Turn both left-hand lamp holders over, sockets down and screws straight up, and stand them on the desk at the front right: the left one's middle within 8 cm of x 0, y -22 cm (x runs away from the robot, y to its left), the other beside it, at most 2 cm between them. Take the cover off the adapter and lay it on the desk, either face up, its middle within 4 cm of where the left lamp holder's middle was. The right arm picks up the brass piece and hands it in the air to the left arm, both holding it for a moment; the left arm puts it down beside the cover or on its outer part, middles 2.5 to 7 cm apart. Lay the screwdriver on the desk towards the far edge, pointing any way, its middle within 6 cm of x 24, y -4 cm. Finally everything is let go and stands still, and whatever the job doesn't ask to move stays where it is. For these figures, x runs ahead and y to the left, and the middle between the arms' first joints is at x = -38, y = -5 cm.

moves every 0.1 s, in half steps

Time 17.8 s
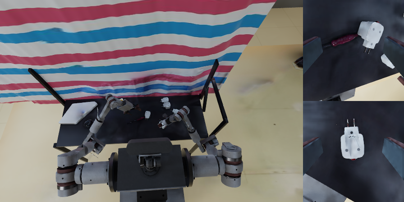C561 R520809369480594528582500557077e587796317 L466805390545589509587454517077e390785325

L465492529508490520500e495478528
L490494510503498507500e497492510
hold
hold
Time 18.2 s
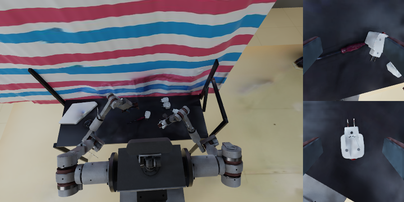C561 R520809369480594528582500557077e587796317 L463804392539591512590460519077e389782329

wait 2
L493508507502498504500e497498500
L472524529506490516500e495494507
L449540554511480530500e491486516
L429544572518476540500e488480521
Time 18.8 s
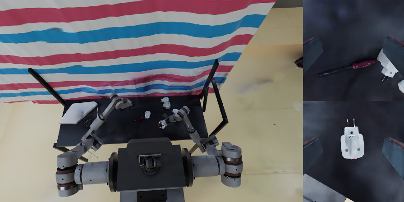C561 R520809369480594528582500557077e587796317 L455811401521595521593474527077e388781331

L413538583525474545500e486478522
L411522584529476545500e486476522
L416506575530480541500e489478522
L435494559526486533500e490482517
